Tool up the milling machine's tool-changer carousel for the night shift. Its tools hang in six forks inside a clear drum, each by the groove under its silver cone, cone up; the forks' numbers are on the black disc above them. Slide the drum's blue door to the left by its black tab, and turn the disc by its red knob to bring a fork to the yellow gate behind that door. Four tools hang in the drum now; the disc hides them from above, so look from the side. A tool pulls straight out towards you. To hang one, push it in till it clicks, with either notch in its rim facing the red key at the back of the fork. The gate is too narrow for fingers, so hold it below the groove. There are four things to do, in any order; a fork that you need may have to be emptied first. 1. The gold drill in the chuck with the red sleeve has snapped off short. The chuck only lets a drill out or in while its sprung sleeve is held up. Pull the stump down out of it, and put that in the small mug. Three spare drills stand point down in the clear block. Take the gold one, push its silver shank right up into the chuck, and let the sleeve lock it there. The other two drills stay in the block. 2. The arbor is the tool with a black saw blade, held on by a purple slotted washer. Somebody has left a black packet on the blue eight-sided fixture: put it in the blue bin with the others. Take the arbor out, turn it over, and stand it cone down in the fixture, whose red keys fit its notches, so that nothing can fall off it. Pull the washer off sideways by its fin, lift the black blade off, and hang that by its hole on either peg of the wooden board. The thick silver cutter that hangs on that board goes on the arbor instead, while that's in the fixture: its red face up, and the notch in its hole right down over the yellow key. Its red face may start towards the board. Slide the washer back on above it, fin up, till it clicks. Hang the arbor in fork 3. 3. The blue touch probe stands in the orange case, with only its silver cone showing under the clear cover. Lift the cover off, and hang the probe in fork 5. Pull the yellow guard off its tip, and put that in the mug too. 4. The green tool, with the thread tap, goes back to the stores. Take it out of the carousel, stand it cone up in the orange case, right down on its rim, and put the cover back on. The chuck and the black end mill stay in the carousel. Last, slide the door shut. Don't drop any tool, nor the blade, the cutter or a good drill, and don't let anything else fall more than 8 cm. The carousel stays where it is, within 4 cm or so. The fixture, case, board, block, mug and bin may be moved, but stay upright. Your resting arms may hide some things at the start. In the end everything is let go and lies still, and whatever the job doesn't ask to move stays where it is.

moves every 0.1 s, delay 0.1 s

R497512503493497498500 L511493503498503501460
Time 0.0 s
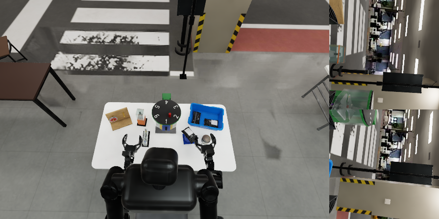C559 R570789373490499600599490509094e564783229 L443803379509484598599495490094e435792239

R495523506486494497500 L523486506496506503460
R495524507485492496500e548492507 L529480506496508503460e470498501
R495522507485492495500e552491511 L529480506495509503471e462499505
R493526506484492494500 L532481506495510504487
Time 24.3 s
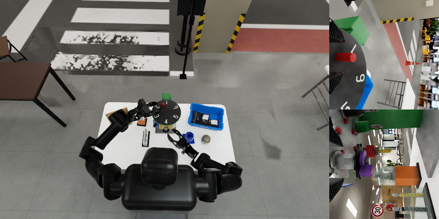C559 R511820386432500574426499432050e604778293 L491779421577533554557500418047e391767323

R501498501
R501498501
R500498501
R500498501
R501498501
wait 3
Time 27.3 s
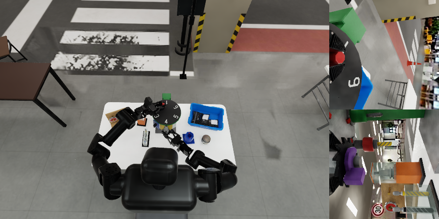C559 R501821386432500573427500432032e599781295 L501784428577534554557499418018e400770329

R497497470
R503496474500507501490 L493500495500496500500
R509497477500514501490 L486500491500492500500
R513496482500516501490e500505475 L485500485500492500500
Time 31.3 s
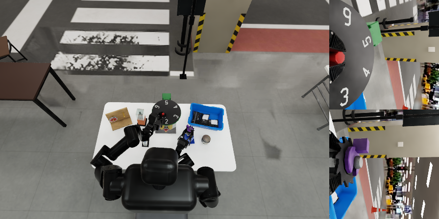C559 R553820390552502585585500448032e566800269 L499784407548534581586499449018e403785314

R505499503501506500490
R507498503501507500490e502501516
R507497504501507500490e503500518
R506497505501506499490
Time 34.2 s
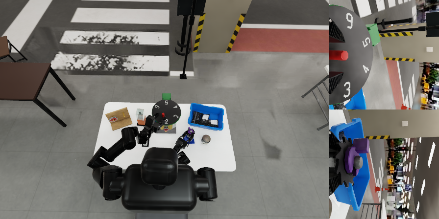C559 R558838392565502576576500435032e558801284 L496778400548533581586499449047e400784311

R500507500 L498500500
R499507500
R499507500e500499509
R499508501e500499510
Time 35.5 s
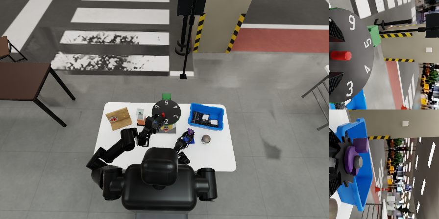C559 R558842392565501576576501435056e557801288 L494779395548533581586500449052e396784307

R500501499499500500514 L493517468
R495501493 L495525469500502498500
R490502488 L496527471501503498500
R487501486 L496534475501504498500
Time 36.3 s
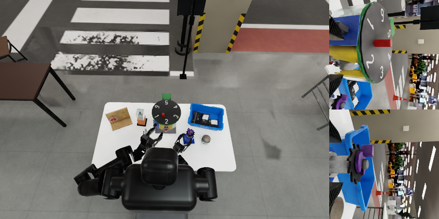C559 R548843383554503584584499446042e562800279 L491800377557520579581498442055e385782282

R479501485498481500490 L499542497503504497500
R478499490497482500500 L502542502503504497500
R479500494497482500500 L503541505504504497500e520518492
R478498498498482501500 L505537511505505496500e525521497
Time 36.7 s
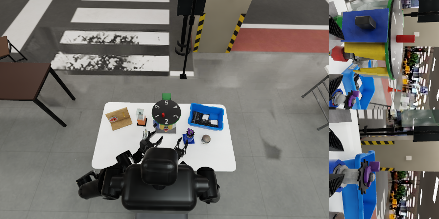C559 R540843380532505595595498468037e571799273 L492813378563513577577499437055e389785280

R479498500498482500500 L505536516505505495500
R479497503498482500500 L508526524506505495500
R480497505497482500500 L512519528507506495500
R480495508498482500500 L508508520505503497500
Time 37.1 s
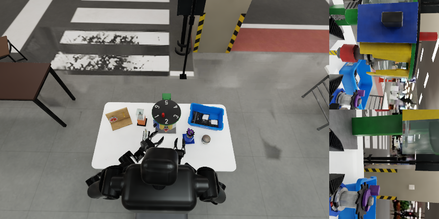C559 R532843380506509599600498494037e581795273 L496823386570501571571499430055e399792282

R481494509498482500500 L501504509
R481494510498483500500
R482494511499482499500
R482494511498482500500
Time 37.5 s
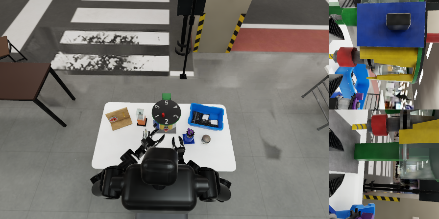C559 R523841384479512597598498521037e588792277 L496824388570500571571500430055e403794285

R485495511498483500500
R483493509499482500500
R486495508498483499500
R493497506499490499500
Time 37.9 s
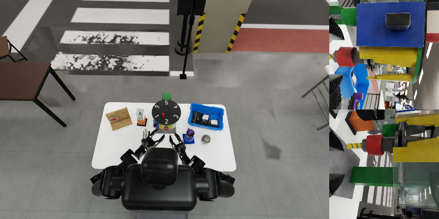C559 R516839388454515588589499546037e594788283 L496824388570500571571500430055e403794285

R493496505499491500500e503498504
R490498503498489500500e503498504
R495496506499491500500
R497497504500494500500
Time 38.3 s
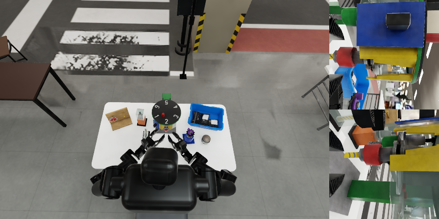C559 R512838388443516580582500558037e595787285 L496824388570500571571500430055e403794285

R497498503500494499500
R495498502499492500500
R494498503499490500500
R495499502499492499500
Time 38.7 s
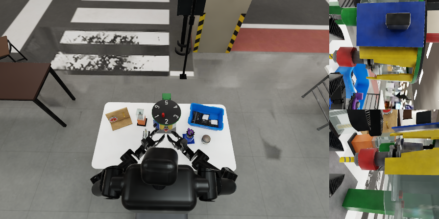C559 R510837389434517573574501567037e596785288 L496824388570500571571500430055e403794285

R499499502499496499500
hold
hold
hold
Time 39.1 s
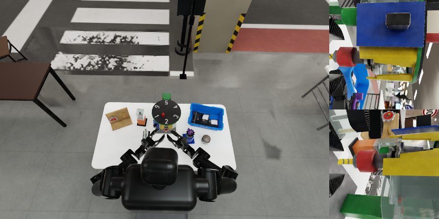C559 R510837389431518571572501570037e596785290 L496824388570500571571500430055e404795286

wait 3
R494502506 L508501507
R488503512 L515501515499501499500
R484503515 L519500518
R485504516 L518501519
R487504514 L516501515
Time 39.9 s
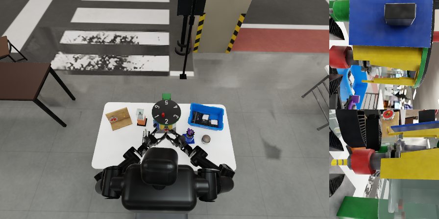C559 R504838395431518570572501570037e592787293 L503825395571499571571498429055e409797290

R489503511 L512500512
R493502507 L507501507
R496501504 L505501504
R498501502500500500463 L502501501500500501473
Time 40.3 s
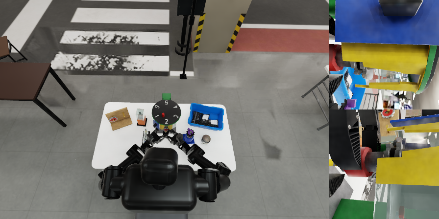C559 R501839398431518571572501569032e588789296 L506825398571499571571498429053e413797293

R499501501500500500463 L501500500500500501473
R499500500500500500473 L500500500500500501478
R500500500500500500492 L499501500500500500489
R500500500500500500492 L499501500501501500489
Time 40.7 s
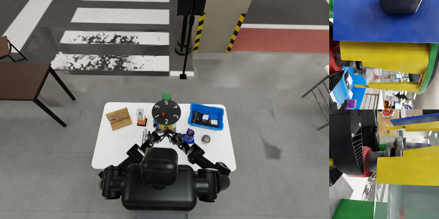C559 R501839398431518571572501570009e588789296 L507824398571500571571498429040e413798293

R500500500500500500492 L500501500500500500489
L500495500
L500489499
L500490500
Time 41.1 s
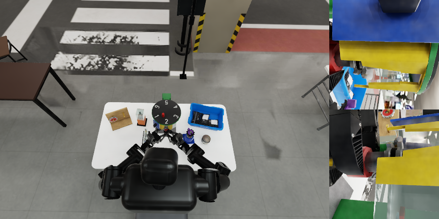C559 R501839398431518570572501570009e588789296 L507823398571501571571498429040e413797293

L500494500
R500509500 L500497500
R500516500 L500497500
R501520500 L500497500
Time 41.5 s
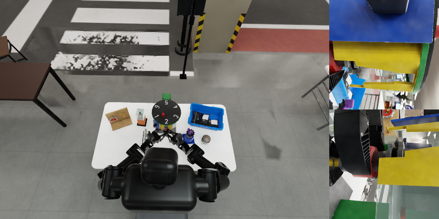C559 R501842398431517570572501570009e586790296 L506822398570500571571499430040e412797293

R501512500 L500497500
R501510500 L500498500
R500508500 L500498500
R501509500
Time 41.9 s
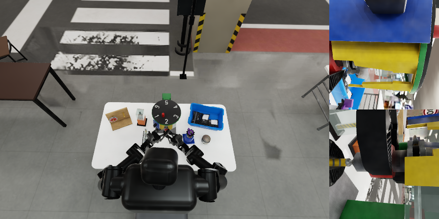C559 R501846398431518570572502570009e583791296 L507822398571500571571498429040e412797293

R501508500
R500507500
R499507500
R499506500
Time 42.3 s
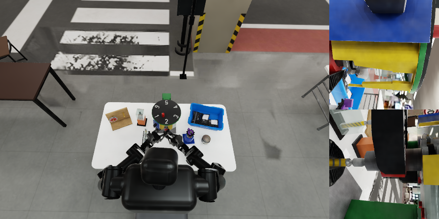C559 R501850398432518571572502569009e581792297 L507822398571500571571498429040e412797293

R499503500
hold
hold
hold
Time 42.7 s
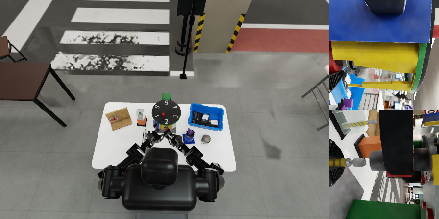C559 R501850398431518571572501569009e582792296 L507822398571500571571498429040e412797293

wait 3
R510497490 L500506500
R520495479 L500512500
R529496477498503498492 L500511500500500501517
R529495480496505498492 L501505500500500501517
R529493481494505498492 L501502500500501501515
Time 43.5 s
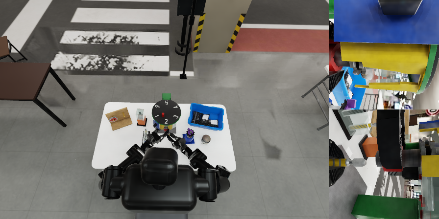C559 R511848390434521572574501567009e591788290 L506824398571499571571499429049e413797293

R530494481494505498492 L501503499500501501507
R531494481494506498492 L492504492
R531495481494506498492 L484505484
R530495482493506498492 L479505480
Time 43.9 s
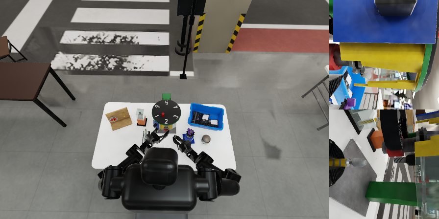C559 R525846382442531575580505559009e604779283 L502824395571499570570500429055e409796290

R531496483493507497492e522479482 L480503480
R531496484493507497492e520478483 L479505487494494502477
R532497484492507497492 L478507493489489504477
R534497486492507497492 L480506495488489505481
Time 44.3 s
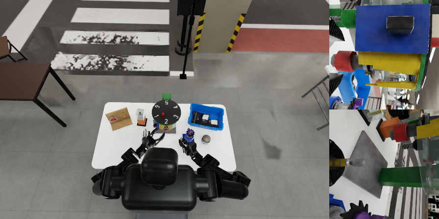C559 R539845376452542577586507550009e612770278 L493826391563509577578496437037e401794284

R533497487492508497492 L480507496488489506492
R534499489492508496492 L479507498488488506500
R534499491491508496492 L479506499488488505500
R536500495491508496492 L478507500489488505500
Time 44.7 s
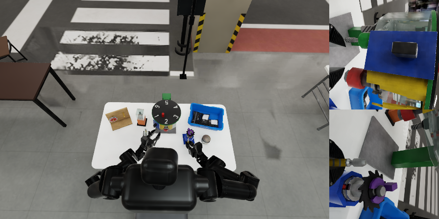C559 R553845372464554576592508538009e619759277 L484829391547527584588492454033e397791280

R535500498491508496492 L478507501489489505500e500500493
R536502501491508496492 L478508502488489505500
R535502504492508496492 L477506504488488505500
R535502508493508496492 L478506504489488505500
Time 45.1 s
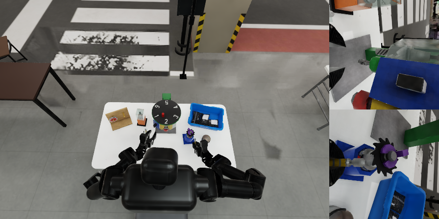C559 R566847372475564572596507528009e622752278 L475832391531543585595492469033e397791279

R534502511493508496492 L478506505489488505500
R536502514493508496492 L478506504489488505500
R535502516493507496492 L477505505489488505500
R535502518494506496492 L478506505489488505500
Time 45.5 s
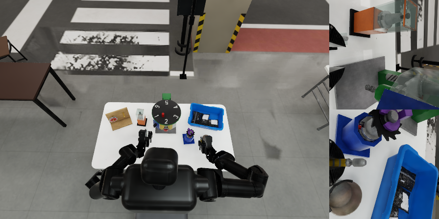C559 R579849376485573567598504517009e623750280 L465836392512559580599496488033e400793282

R534502519495507497492e497508504 L478505505489488506500
R520501513497504498492e497508501 L487503503493493503500
R516501511497503499492 L497500503
R518503511496504499492 L499502500
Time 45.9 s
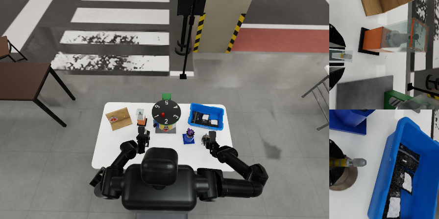C559 R590850382493578562599501510009e622752282 L459836394501566575600499499033e405795285

R520500514497504498492 L501502499
R512500509 L501502499
R504505504 L501502499
R501510501
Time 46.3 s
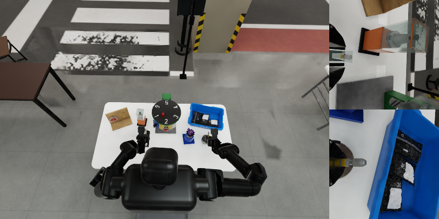C559 R594852385495579561600500507009e621754284 L459836393501567574600499499033e405795285

R500511499
R501509500
R500508500
R500508500
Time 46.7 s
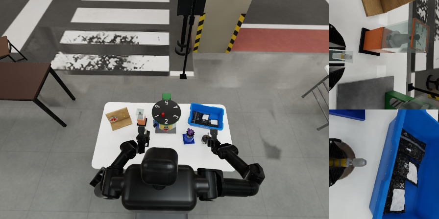C559 R594855385495579561600500507009e620757284 L459837393501567574600499499033e405795285

R500508500
R501507500
R501504500
hold
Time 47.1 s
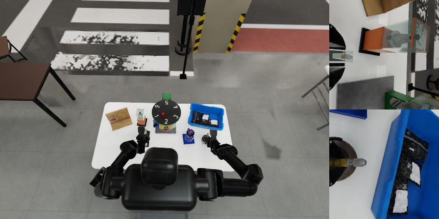C559 R594858385495579561600500507009e619758284 L460837393501567574600499499033e405795285

hold
hold
R500500500500500500515 L500508508
R500500500500500500515 L501515517
R500500500500500500512 L500518521
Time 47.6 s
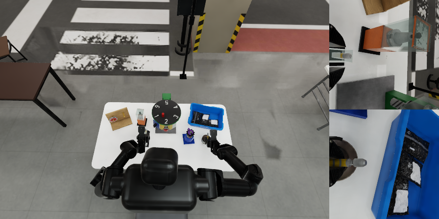C559 R594858385495579561600500507018e619758284 L460840396502567574600499498033e406796287

R500500500500500500505 L500518521
R500485497 L499514516
R500470495 L499509511
R501468497 L500505508
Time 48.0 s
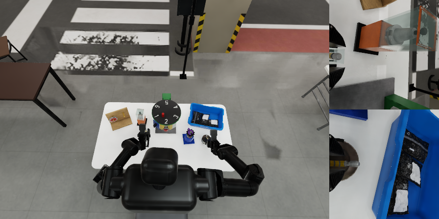C559 R594851384496579561600500507022e621754283 L460846403502567574600499499033e409796291

R486479494505496502513 L500503506
R473486490508492504513 L499502504
R466494485508491504510 L499501503501500501467
R466496486508491504500 L499500501500500501467
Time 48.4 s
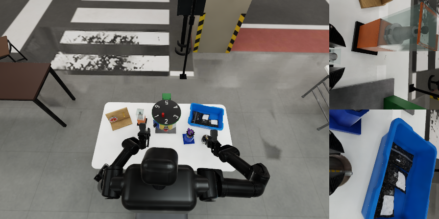C559 R586844382487572568599503516034e623748281 L460847404501567574600500499025e409796292

R464500485507491504500 L500499501500500500476
R466501487507492503500 L500499501500500500490
R464502487507493504500 L500499501500500500490
R464502488507493504500 L499499501500500500490
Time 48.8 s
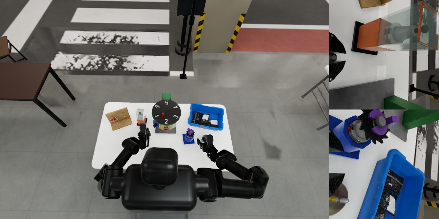C559 R572843378475563574596505528035e623751278 L460847404501567574600500498011e409796293

R465502489506493504500 L499490500
R465502490506493504500 L500480500
R466502491507493503500e490521489 L500469501
R467503490506493503500e489522488 L500463501
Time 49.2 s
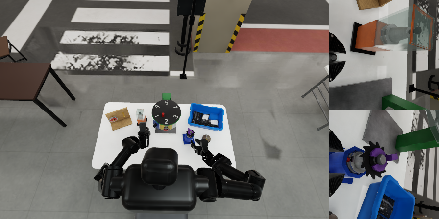C559 R555844373462552576591506541035e620758275 L460839404501568574600500499011e409796294

R481501495503497503500 L499474502
R482500497504497502500 L499474502
R474498496507495502500 L499469500
R479501495504496502500 L500474503
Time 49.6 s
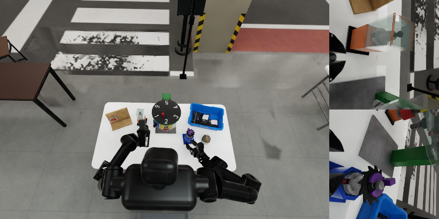C559 R546844371456545577588506547035e616765272 L460828404501567574600500498011e408795296

R479501496503496502500 L511486495501507499490
R472498496506494503500 L522492485500514500490
R464497494507493504500 L526494482501517501490
R466498495507494503500 L527497482501517500490
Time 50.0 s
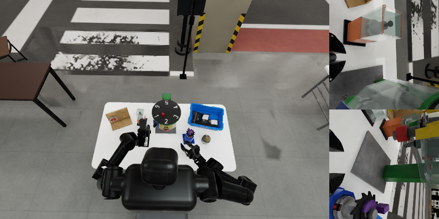C559 R536843370448538577584506554035e612770271 L468824400514567573598499483011e406794297

R466496497507493503500 L525502481500516501490e492496500
R466496496507493504500 L525504482500515501490e495497501
R467494498507493503500 L527506482500514500490
R466494497506493503500 L526507482500514501490
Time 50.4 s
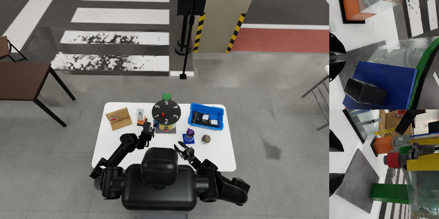C559 R520840368438526574577503564035e605779271 L480826392531567568591499459011e402792297

R467491499507493503500e481518499 L526507481500513501490
R467491499507493504500e480518499 L526506482501513501490
R483495501504497503500 L527505481500512500490
R497500501 L526504482500512500490
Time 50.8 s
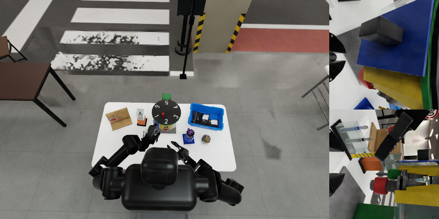C559 R509837367431518571572501570035e600783271 L492829385543567561583499444011e401791299

L515502490500507500490
L513501491500506501490
L516500489501506501490
L517500488500507500490
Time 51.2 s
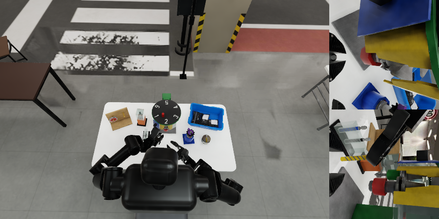C559 R510837367431518571572501570035e599784271 L497829382547567558578500437011e402790301

L510500492500504500490
L507499496500503500490
L509499494500504500490
L509499494500503500490
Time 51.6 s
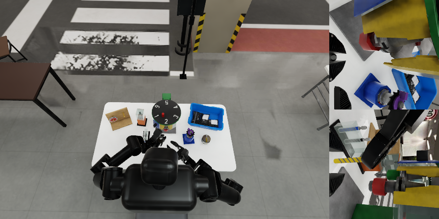C559 R510837367431518571572501570035e599784271 L502829379551567555574499432011e403790302

L507500495500503500490
L507499495
L506499496501502501490
L507499495500503500490
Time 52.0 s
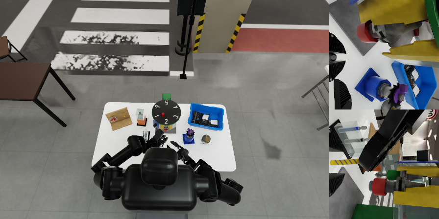C559 R510837367431518571572501570035e599784271 L504829377552567553571499430011e404790303

L506499496
L502500499
hold
hold
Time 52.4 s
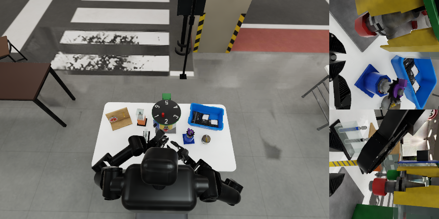C559 R510837367431518571572501570035e599784272 L506828376553567552571499429011e404790304

hold
R493501508501500498500
R488502515501500497500
R487501517502501498500
R493500510
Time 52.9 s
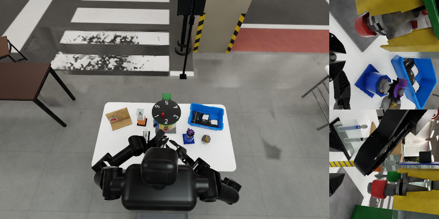C559 R506838371432518571572498569035e597786273 L506828376553567552570499429011e404790304

R494502507
R494502509
R493501509
R494501507
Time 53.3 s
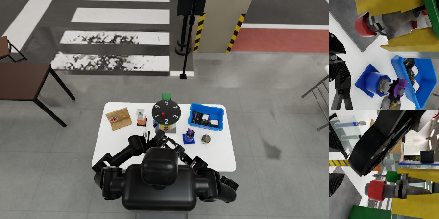C559 R503839374432518571572497569035e594788275 L506828376553567552570499429011e404790304

R495501506
R495501506
R495501507
R495500505
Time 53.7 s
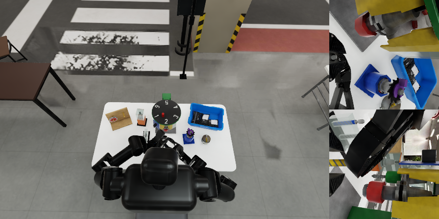C559 R502840376432519571572497569035e593789276 L506828376553567552570499429011e404790304

R497499503500500500465
R499499501500500500465
R500499501500500500474
R499499501500500500491
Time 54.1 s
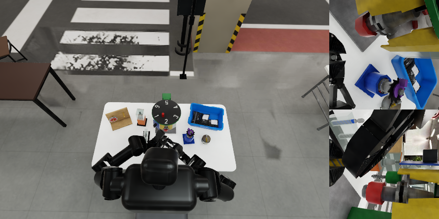C559 R501840376432519571572497569009e592790277 L505828376553567552570499429011e404790304

R499499501500500500491
R500499501500500501491
hold
hold
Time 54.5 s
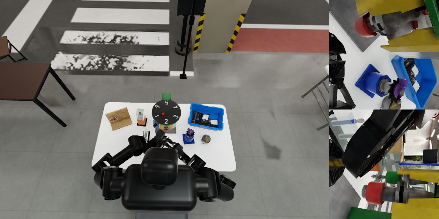C559 R501840376432519571572498569009e592790277 L505828376553567552570499429011e404790304

hold
hold
L500500500500500500526
L500500500500500500526
L500500500500500500522
